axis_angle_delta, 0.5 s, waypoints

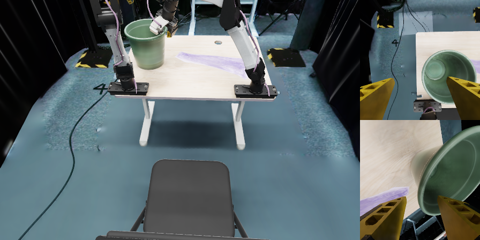R 210 145 844, 22 31 -92, 39 84 38, 57. L 282 357 954, 47 -1 -88, 1 -100 1, 94. Camera -835 -10 1383, 66 5 -75, 6 -100 -2

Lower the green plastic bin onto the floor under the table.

right position: 0.7 1.0 -3.0; rotation: -0.83 0.55 0.06 3.5; gripper: 3.4
left position: 0.0 0.0 0.0
